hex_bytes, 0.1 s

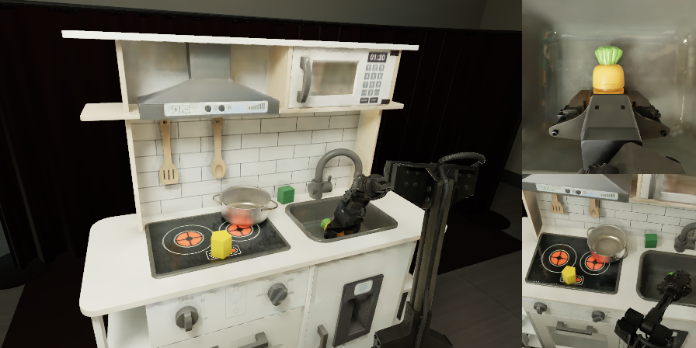R 210 444 675, -13 94 31, 92 0 39, 47. Camera 403, 2 39 92, 100 -4 0

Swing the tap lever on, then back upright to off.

7FB7FF8048008008000E7
